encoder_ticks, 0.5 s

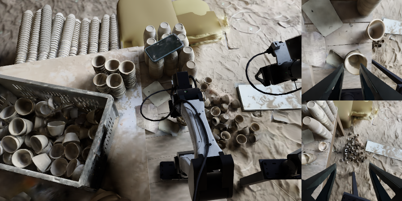R joints 24 78 83 -66 3 5, 300 -89 240, 48 15 -87, 31 -95 1, 77. L joints 6 65 48 -58 6 -1, 222 215 100, 27 -8 -96, 9 -99 11, 37. Camera -140 333 914, 45 1 -89, -1 -100 -2
2316,2932,2994,1302,2082,2100,77,2116,2786,2589,1389,2120,2039,37

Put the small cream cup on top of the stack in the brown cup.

2316,2932,2994,1302,2082,2100,78,1937,3048,2783,1415,2090,2218,74
